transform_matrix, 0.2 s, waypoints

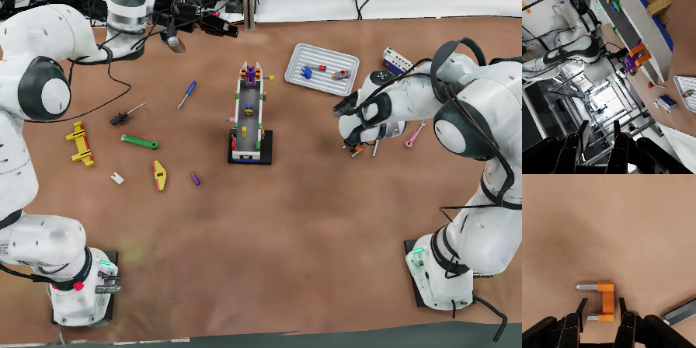R 395 -340 22, -3 0 -100, 61 -79 -2, 42. L 590 58 366, -26 -95 -16, 52 0 -86, 35. Camera -271 20 1221, 43 -2 -90, -4 -100 0
right matrix: 0.792 0.611 -0.026 0.395 0.611 -0.792 0.002 -0.340 -0.019 -0.018 -1.000 0.022; gripper: 0.042
left matrix: -0.816 0.516 -0.258 0.590 0.303 0.002 -0.953 0.058 -0.492 -0.856 -0.158 0.366; gripper: 0.035

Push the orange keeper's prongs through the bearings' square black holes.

right matrix: 0.792 0.611 -0.003 0.401 0.611 -0.792 0.002 -0.342 -0.001 -0.003 -1.000 0.015; gripper: 0.043
left matrix: -0.816 0.516 -0.259 0.589 0.303 0.002 -0.953 0.058 -0.492 -0.856 -0.158 0.366
